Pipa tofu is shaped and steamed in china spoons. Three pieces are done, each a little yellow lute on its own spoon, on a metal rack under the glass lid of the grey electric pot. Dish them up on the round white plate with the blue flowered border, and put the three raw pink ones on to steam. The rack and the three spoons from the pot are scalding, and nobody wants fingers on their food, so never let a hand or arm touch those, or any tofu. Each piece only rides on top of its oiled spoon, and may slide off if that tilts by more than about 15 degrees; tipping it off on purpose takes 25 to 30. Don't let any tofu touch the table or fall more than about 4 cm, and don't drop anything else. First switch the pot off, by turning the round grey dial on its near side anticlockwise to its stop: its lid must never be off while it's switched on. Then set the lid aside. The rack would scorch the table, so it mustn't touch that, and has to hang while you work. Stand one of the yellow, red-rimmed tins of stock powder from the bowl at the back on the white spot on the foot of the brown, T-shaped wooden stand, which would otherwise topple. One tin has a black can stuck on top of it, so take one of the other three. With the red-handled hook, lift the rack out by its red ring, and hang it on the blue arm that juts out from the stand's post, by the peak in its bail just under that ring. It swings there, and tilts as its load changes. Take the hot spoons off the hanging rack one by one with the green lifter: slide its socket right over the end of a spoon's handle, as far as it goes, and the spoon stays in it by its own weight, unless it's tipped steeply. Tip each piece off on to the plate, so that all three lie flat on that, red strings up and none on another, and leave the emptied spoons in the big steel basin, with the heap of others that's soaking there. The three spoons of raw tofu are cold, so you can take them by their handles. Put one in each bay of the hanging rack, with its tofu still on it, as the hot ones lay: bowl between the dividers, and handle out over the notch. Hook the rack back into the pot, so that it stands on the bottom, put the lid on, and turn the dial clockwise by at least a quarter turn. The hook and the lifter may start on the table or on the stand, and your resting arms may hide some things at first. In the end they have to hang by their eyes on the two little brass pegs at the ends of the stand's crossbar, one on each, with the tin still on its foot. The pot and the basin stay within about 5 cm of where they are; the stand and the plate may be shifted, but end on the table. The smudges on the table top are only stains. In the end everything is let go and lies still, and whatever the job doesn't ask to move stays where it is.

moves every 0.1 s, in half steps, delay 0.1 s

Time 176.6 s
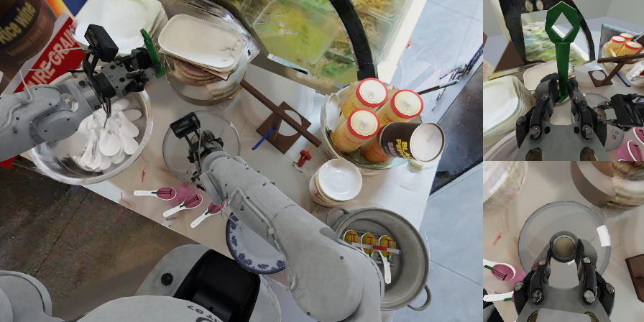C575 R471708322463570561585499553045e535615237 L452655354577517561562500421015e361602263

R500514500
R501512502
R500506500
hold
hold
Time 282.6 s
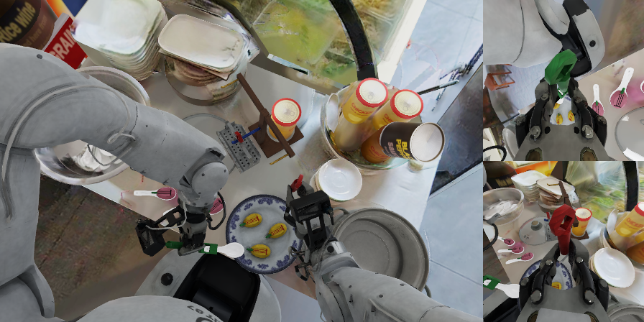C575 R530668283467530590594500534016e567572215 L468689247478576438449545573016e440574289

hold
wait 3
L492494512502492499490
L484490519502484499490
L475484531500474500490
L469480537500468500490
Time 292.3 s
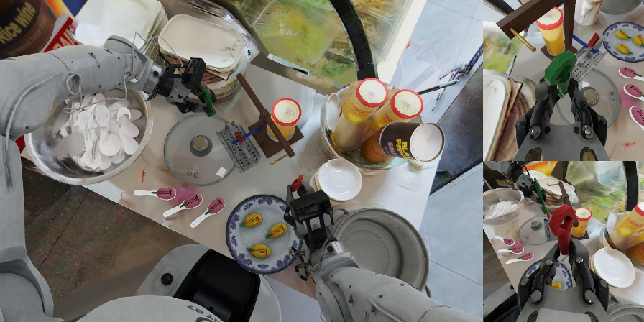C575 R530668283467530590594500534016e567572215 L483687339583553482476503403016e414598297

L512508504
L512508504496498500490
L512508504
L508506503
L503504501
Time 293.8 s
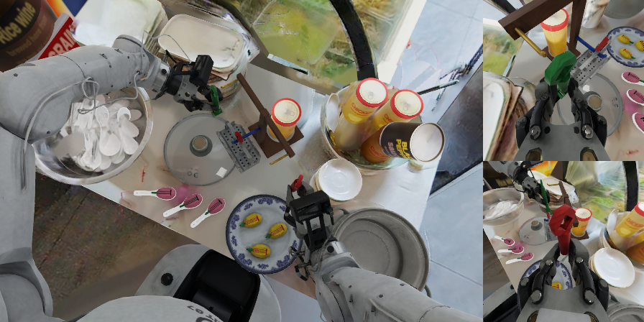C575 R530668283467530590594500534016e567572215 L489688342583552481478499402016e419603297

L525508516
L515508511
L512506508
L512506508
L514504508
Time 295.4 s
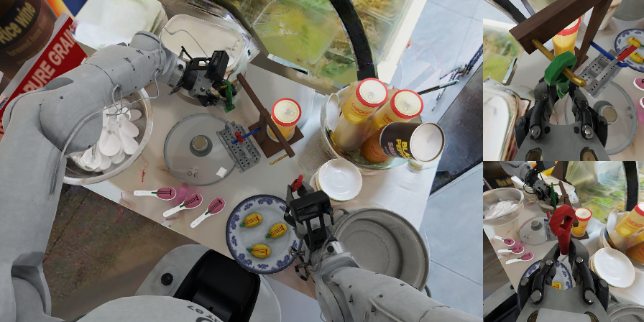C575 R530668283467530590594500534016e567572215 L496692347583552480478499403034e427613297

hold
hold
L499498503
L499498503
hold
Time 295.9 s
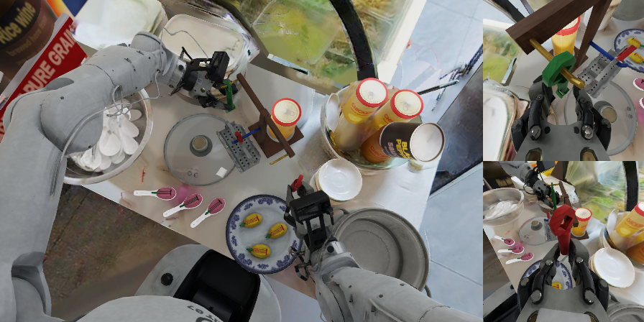C575 R530668283467530590594500534016e567572215 L496692346583552480478499403037e427613297

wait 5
L481488505500500500494
L463476510500500500494
L444474500500496500500
L439478485501494502500
L448492460499490503500
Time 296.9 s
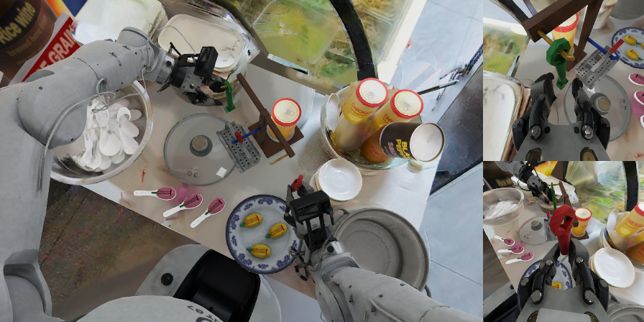C575 R530668283467530590594500534016e567572215 L485688346583553483480500402032e419605297

L463504443499486503500
L470512432496486501500
L470510434496486501500
L470512432497486503500
L472512434497486503500
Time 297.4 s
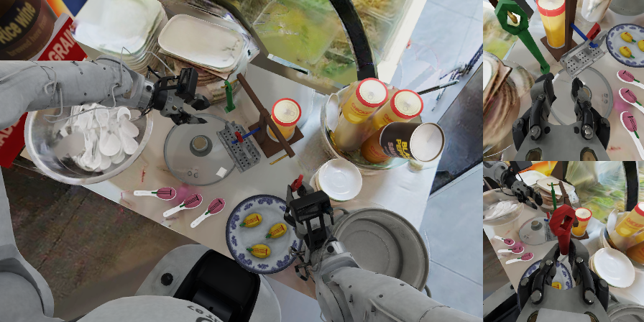C575 R530668283467530590594500534016e567572215 L477691334583555493492499400032e405593295

L472512434496486501500e430488473
L470512434498486501500e426496470
L473510435498484501500
L472512434499486503500
L470514434499486503500
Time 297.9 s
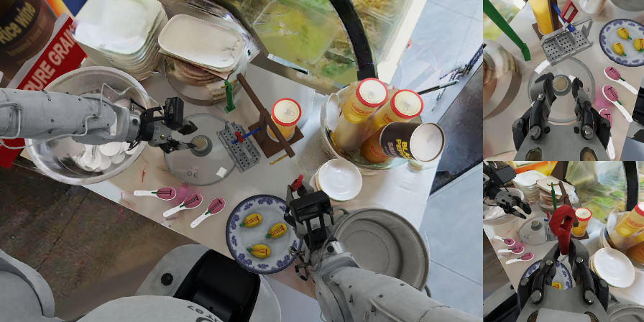C575 R530668283467530590594500534016e567572215 L469695316582558505507499400032e388590287

L471514436496486501500
L470514434496486501500e440512461
L470514432499486503500e438516455
L473512435498484501500
L473512435496486501500
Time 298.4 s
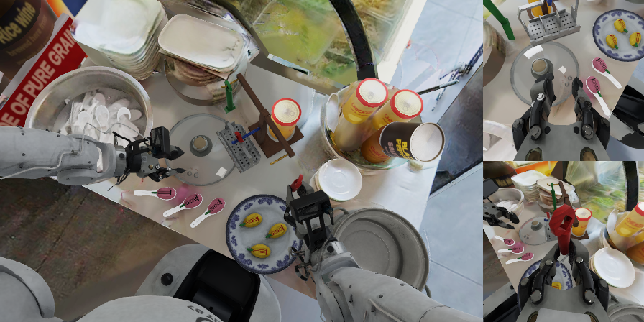C575 R530668283467530590594500534016e567572215 L461699302579560515519499402032e377591279

L470516434497486503500
L471516436499486503500
L470516434499486503500
L470518432497486503500
L470518432497486503500
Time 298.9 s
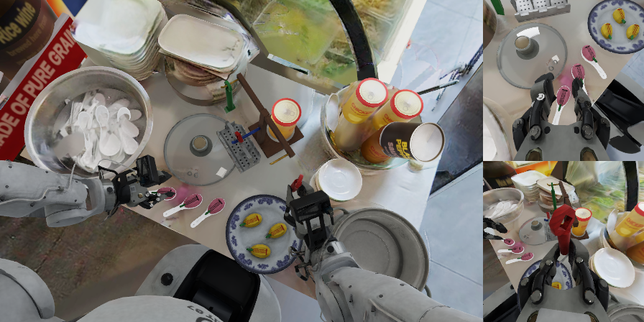C575 R530668283467530590594500534016e567572215 L454703287575561525532500405032e370593274

L472522438497486503500
L477522447497488503500
L481518456496490501500
L484514465496492501500
L487512473
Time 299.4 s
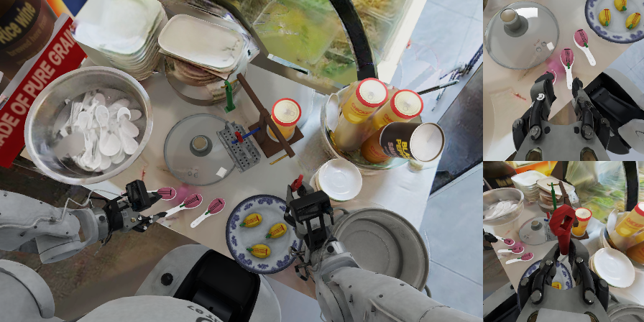C575 R530668283467530590594500534016e567572215 L448707274570563533543499410032e365599269

L490512478498496501500
L491512482
L492512486501496502500
L494512490
L494510490500496500500
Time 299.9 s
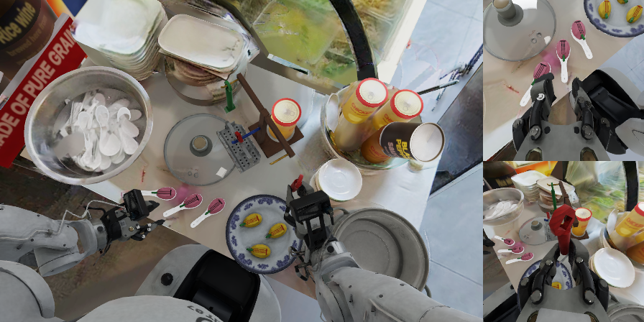C575 R530668283467530590594500534016e567572215 L446710270569564535545500411032e362603264

L492510490
L495508491
L495506493
L496502495
L497502497
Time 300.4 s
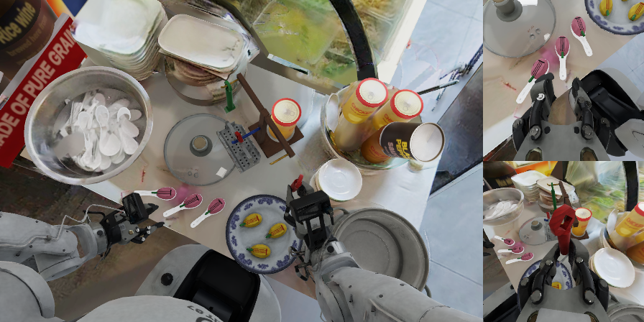C575 R530668283467530590594500534016e567572215 L446711269568564536547500412032e360605260

L497504497
L499502496
L499502496
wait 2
L506512504499498503500
L514522508
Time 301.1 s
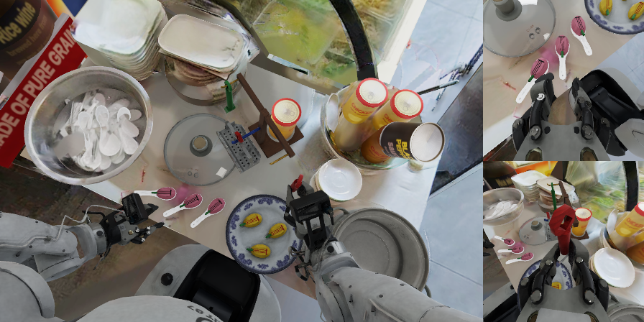C575 R530668283467530590594500534016e567572215 L446712268567565535547500411032e359606258

L514514514
L509512513
L510514509498500501500
L510514509
L508508510
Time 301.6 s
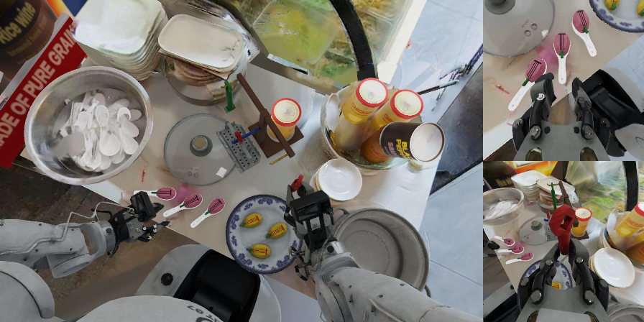C575 R530668283467530590594500534016e567572215 L448716270567566535547499412032e356613250

L507510506
L508510503
L508510505
L507510506
L503506503
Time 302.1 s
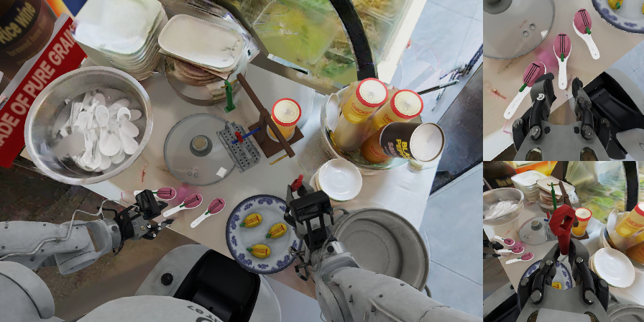C575 R530668283467530590594500534016e567572215 L450718272567565535547499412032e356617247

hold
hold
hold
L500500500500500500468
L500500500500500500468
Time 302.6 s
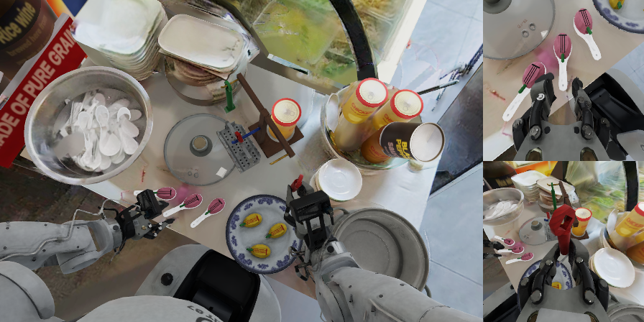C575 R530668283467530590594500534016e567572215 L451718272567565536548499412019e356618246

L500500500500500500482
L500500500500500500486
L500500500500500500486
L500500500500500500486
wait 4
L500482500
L500464500
L512452515
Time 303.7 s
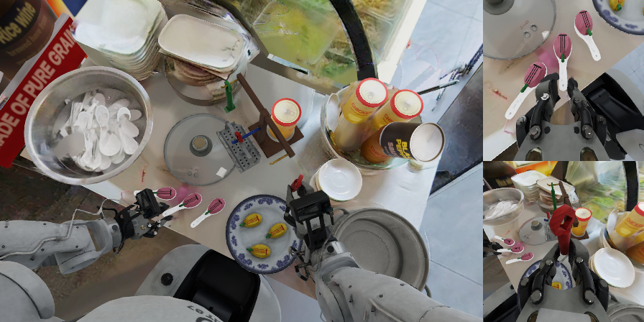C575 R530668283467530590594500534016e567572215 L450715272567565536548499412015e356615249

L523452526
L532456543502500499490
L536462550
L532470545502498499490
L533470547e494518485
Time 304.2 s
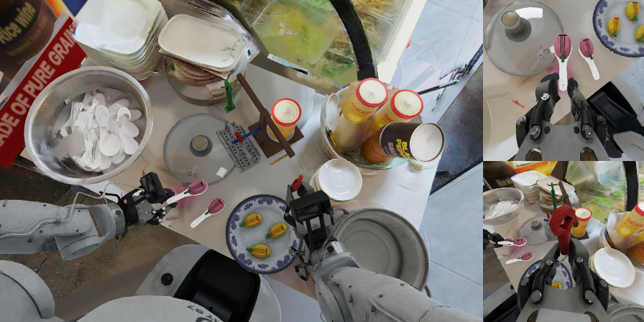C575 R530668283467530590594500534016e567572215 L456707281566566536549499413015e358609256

L536468550501498497490
L532468550
L529472542503498497490
L523478536
L520482531502498499490
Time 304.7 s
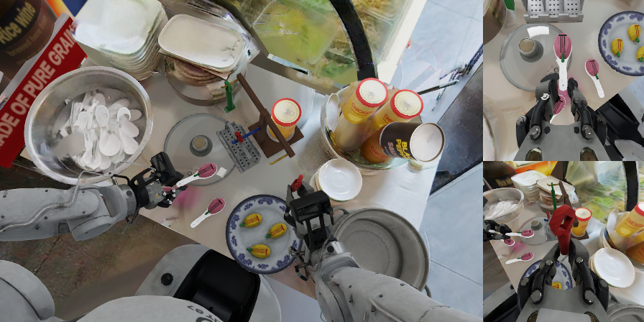C575 R530668283467530590594500534016e567572215 L464700292566566537550499414015e358615254

L516486524
L514488518
L510492515
L508492514499498498490
L507492512
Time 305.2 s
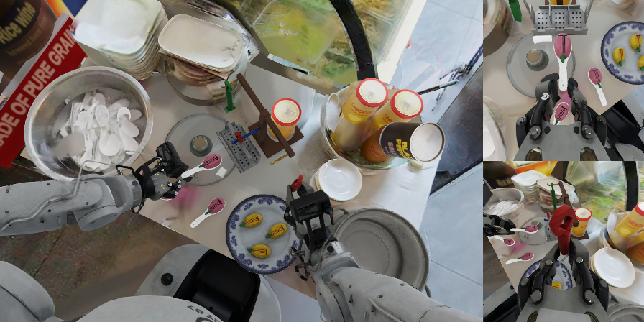C575 R530668283467530590594500534016e567572215 L466698296565566538551499414015e358619253

L507492512
L509492513e502518493
L508494510e502518493
L505494507
L501498504
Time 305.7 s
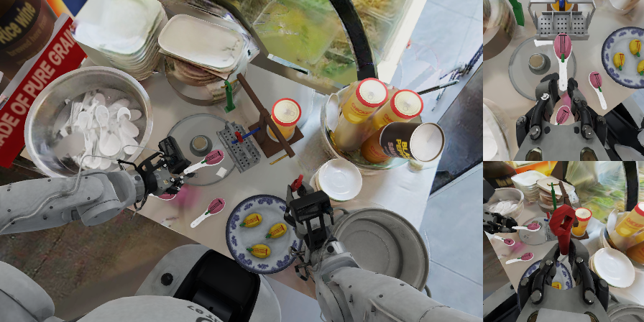C575 R530668283467530590594500534016e567572215 L468697298565565538551499414015e359622252

hold
hold
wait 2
L520500514
L542502525
L559498535
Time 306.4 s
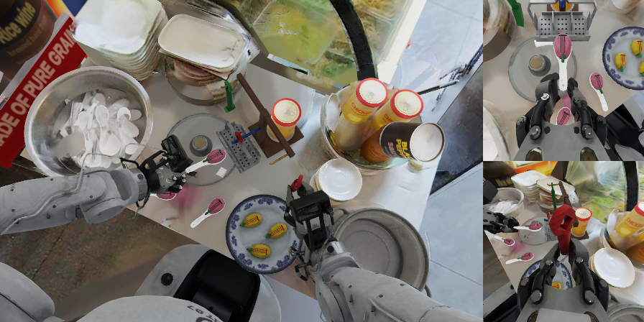C575 R530668283467530590594500534016e567572215 L471698300565566538551499414015e361627252

L559496537
L543496528502500499490
L534500521
L531506518
L527506515
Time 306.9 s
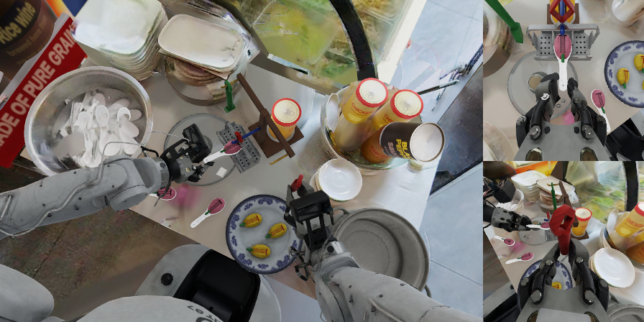C575 R530668283467530590594500534016e567572215 L482699307565566538551500414015e369641253

L520506514
L517506511e518524497
L514506509e516522496
L512504508
L507502506
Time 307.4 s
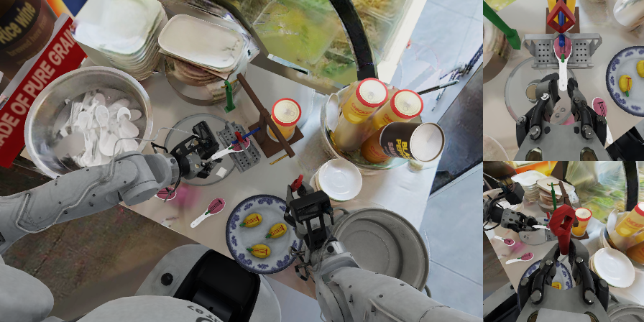C575 R530668283467530590594500534016e567572215 L486700310565566539551500414015e373647253

L503506503
L503510501
L503512501
L502506499
hold
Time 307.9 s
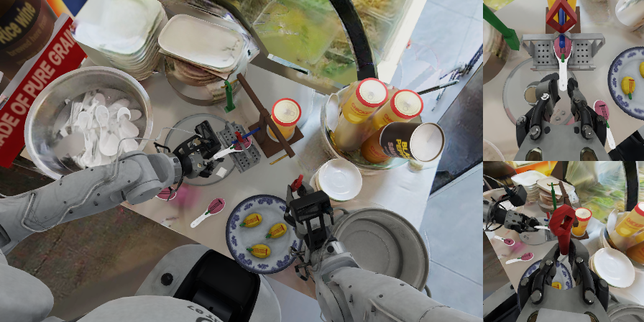C575 R530668283467530590594500534016e567572215 L487702310565565539551500414015e374648254

hold
hold
L498502501498500501516
L498502501498500501516
L498500501500500500513
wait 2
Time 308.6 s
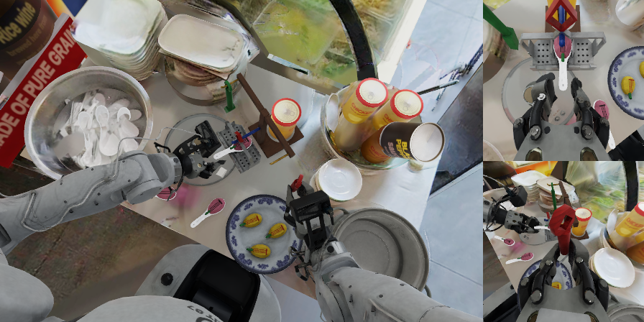C575 R530668283467530590594500534016e567572215 L487702310565566538551499414029e373647253

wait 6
L486490491
L469478482
L458478465500498500500
L456482453502496499500
L467502436499496498500
